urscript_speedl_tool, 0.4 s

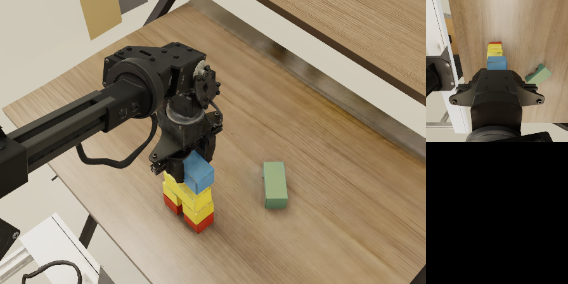R -29 470 312, -2 100 -2, 75 3 66, 29. Camera 592, 0 81 59, 100 0 0

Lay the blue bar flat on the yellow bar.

speedl(in_tool([0.000, -0.007, 0.033, 0.01, 0.00, -0.01]), a=5)
rq_move(0)
